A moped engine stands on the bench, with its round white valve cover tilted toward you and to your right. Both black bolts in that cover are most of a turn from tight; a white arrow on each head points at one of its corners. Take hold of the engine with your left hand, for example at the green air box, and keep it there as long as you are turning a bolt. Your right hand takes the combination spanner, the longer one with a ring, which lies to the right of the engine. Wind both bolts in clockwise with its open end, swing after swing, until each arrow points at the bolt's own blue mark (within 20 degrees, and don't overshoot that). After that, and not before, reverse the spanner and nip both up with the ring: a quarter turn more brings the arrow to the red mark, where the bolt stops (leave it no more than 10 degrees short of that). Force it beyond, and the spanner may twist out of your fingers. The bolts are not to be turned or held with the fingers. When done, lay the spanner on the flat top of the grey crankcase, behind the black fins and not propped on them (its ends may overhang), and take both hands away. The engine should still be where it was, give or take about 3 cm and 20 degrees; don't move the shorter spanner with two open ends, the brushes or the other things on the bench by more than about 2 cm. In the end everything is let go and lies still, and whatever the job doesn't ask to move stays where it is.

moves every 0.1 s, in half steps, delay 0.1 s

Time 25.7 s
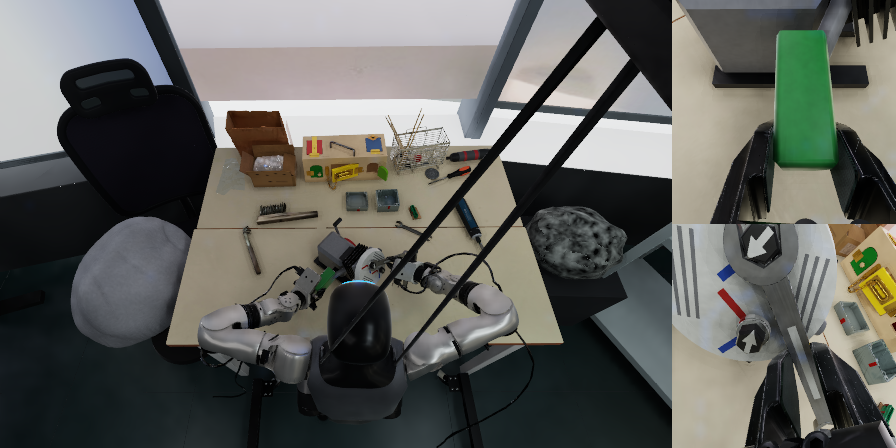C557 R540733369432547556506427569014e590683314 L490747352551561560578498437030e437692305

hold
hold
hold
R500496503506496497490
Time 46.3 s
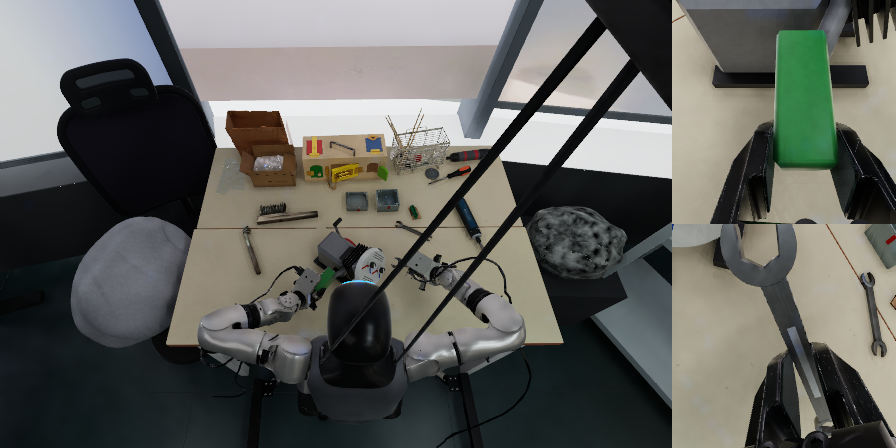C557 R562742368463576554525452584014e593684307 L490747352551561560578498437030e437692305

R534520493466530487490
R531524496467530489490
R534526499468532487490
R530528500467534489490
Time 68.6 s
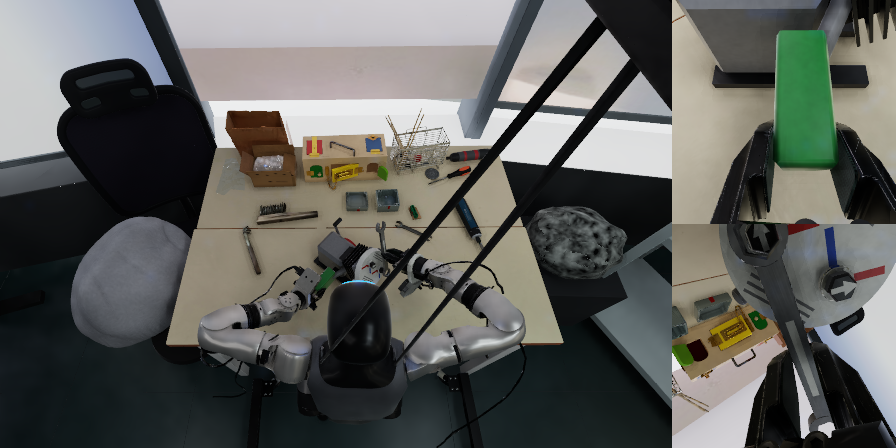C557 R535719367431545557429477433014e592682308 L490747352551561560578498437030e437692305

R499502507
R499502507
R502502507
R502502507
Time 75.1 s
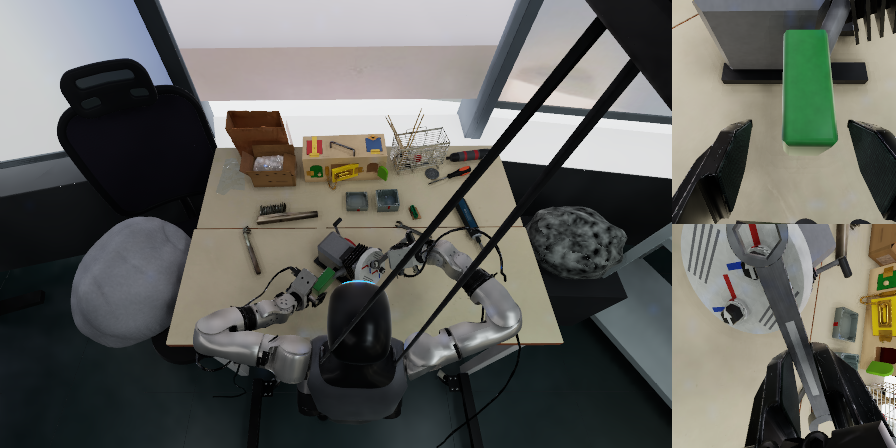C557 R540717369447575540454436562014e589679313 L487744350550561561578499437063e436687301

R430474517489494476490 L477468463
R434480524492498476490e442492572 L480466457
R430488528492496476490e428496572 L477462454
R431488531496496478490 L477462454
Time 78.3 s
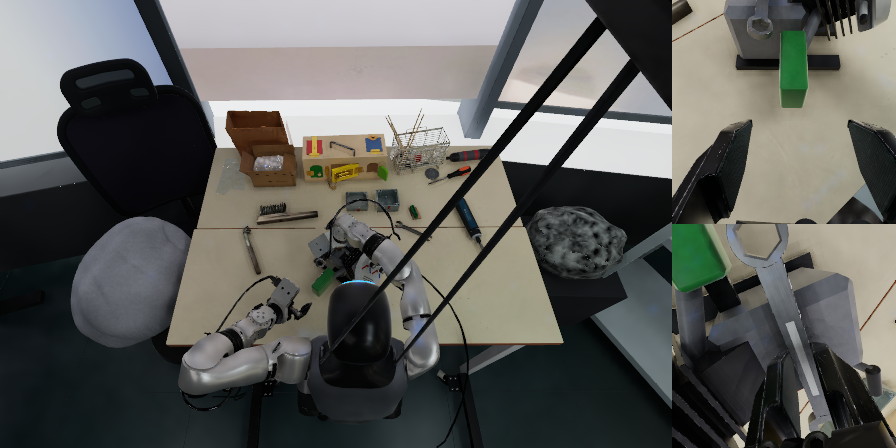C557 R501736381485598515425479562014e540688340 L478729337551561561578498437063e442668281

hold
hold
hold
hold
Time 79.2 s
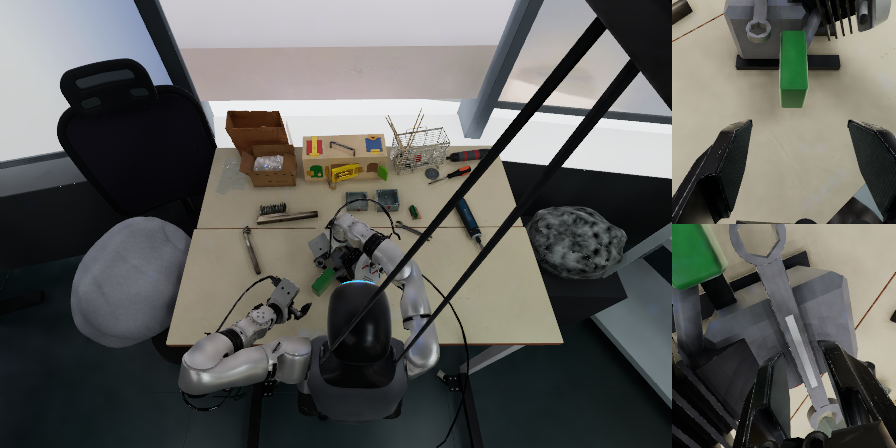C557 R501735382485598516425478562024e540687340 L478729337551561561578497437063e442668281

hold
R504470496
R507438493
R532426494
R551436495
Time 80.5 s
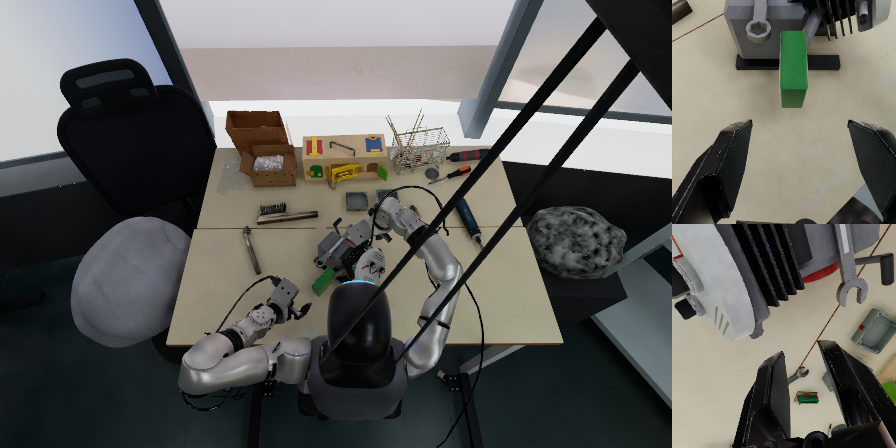C557 R530718382486598517426478563024e563678336 L478729337551561561578497437063e442668281

R572506487e544494476
R572508487e540496477
R570512489
R569512490
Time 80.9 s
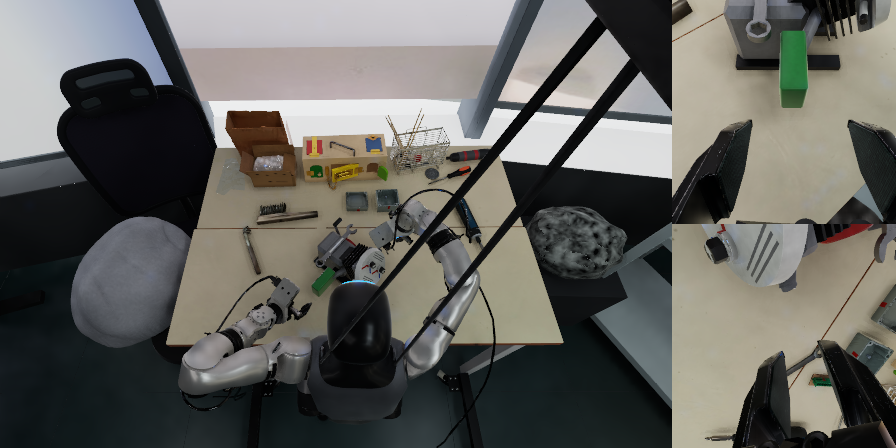C557 R544719380487598516425479563024e572677332 L478729337551561561578497437063e442668281

R563512490
R556512492
R546512494
R537510496
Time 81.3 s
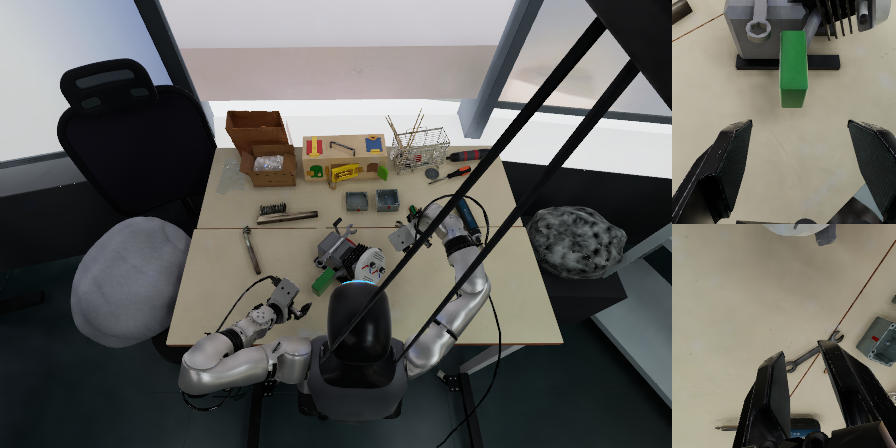C557 R555721379486598516425479562024e577679329 L478729337551561561578497437063e442668281

R530508497
R524508498
R520508499
R516510501
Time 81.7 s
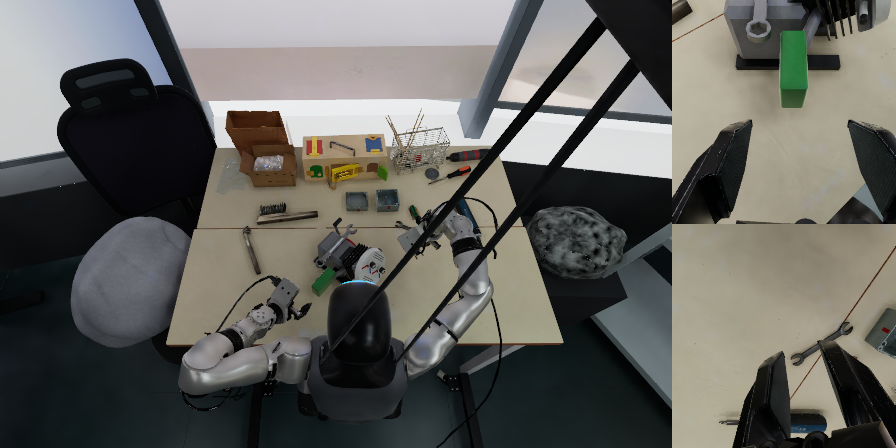C557 R561722378486598516424479562024e578680328 L478729337551561561578497437063e442668281

R513510501
R511510500
R511510500e496496502
R508508500e496496502
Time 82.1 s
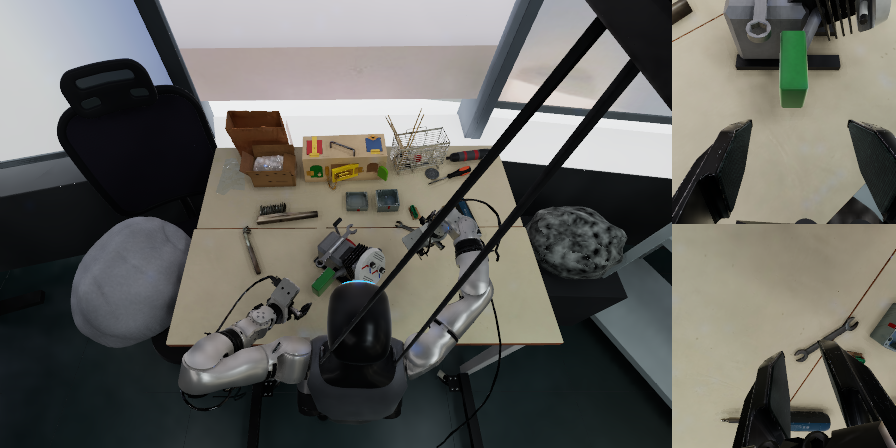C557 R564723379486598516424479562024e579681328 L478729337551561561578497437063e442668281

R504506498
R496506499
R494504500
R494504500
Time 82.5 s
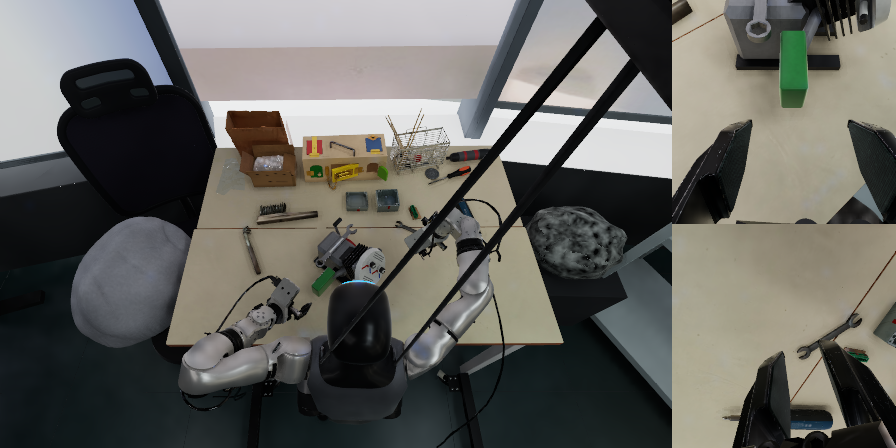C557 R565724379487598516424480562024e578680328 L478729337551561561578497437063e442668281

R494502500
R496502499
hold
hold
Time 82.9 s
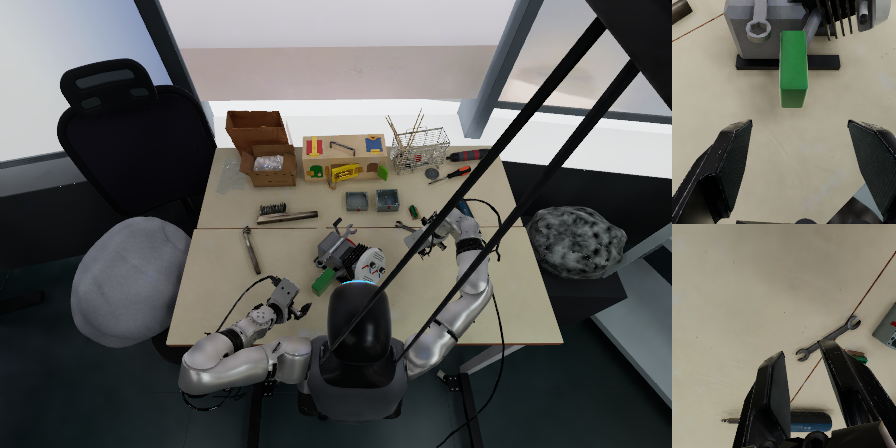C557 R564724379486598516424479562024e578680328 L478729337551561561578497437063e442668281

hold
hold
hold
hold
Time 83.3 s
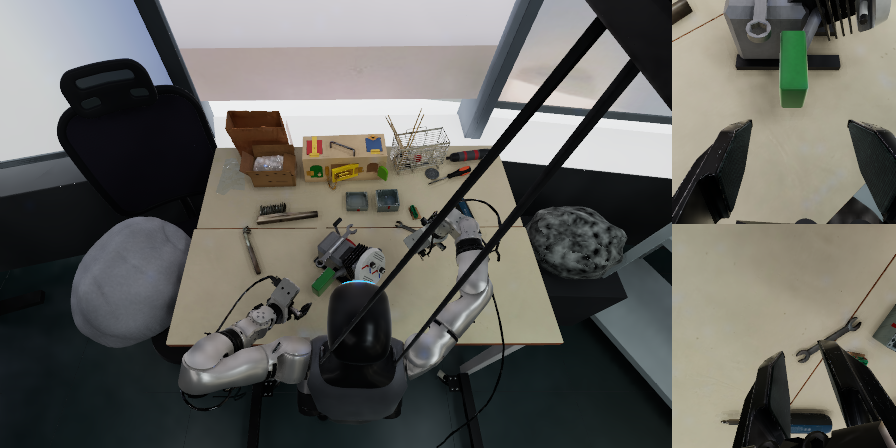C557 R564724378485598515424479562024e578680328 L478729337551561561578497437063e442668281

hold
hold
hold
hold
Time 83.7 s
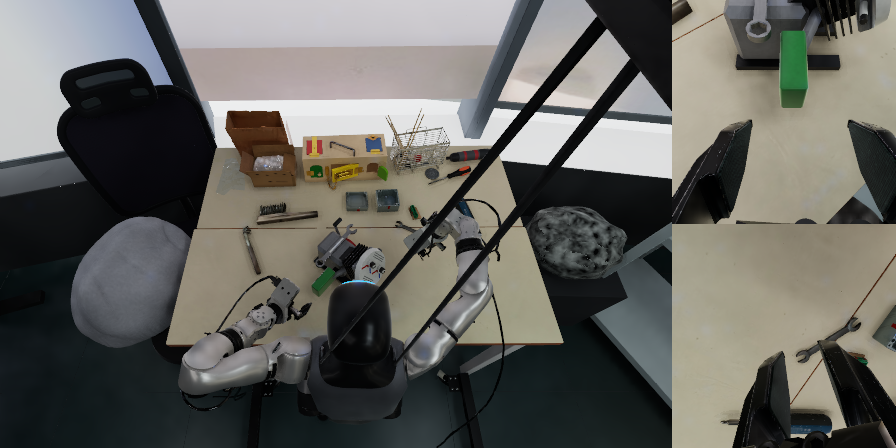C557 R564724378485598515424479562024e578680328 L478729337551561561578497437063e442668281

hold
hold
hold
hold
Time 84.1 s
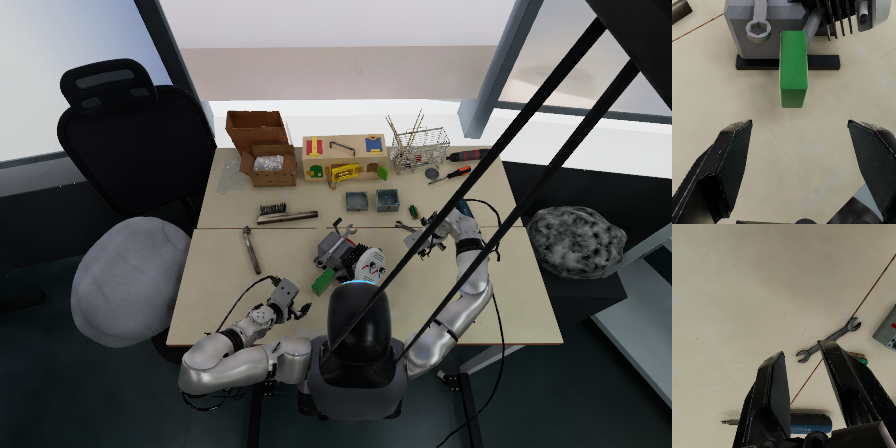C557 R564724378485598515424479562024e578680328 L478729337551561561578497437063e442668281

done
